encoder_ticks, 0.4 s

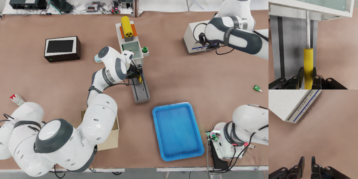R joints -32 -13 46 -134 10 125 47, 468 -392 254, 0 0 -100, -61 -79 0, 15. L joints -121 60 74 -122 -105 119 -4, 361 -7 108, 4 -50 -86, 23 -83 50, 18. Camera -86 18 1053, 35 1 -94, -1 -100 -1
1682,1901,2573,528,2166,3473,2583,15,674,2731,2893,659,855,3399,1998,18

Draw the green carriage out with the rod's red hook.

1682,1901,2573,528,2166,3473,2583,15,616,2722,2894,631,853,3428,1976,0
